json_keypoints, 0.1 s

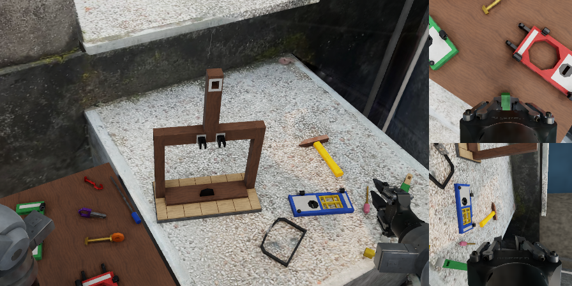R 578 -409 185, 94 0 -35, 35 0 94, 25. L 419 241 15, 10 -6 -99, -54 -84 -1, 15. Camera 2 3 869, 71 -10 -69, -7 -100 7
{"right": {"points": [465.8, -409.3, 226.7, 570.2, -409.5, 163.5, 586.1, -409.5, 205.9]}, "left": {"points": [406.0, 248.1, 134.6, 409.0, 226.5, 15.3, 428.0, 256.3, 15.6]}}

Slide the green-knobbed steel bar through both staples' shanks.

{"right": {"points": [465.8, -409.4, 226.6, 570.1, -409.5, 162.9, 586.2, -409.6, 206.1]}, "left": {"points": [405.9, 248.2, 142.1, 412.5, 233.0, 22.8, 423.3, 249.9, 23.0]}}
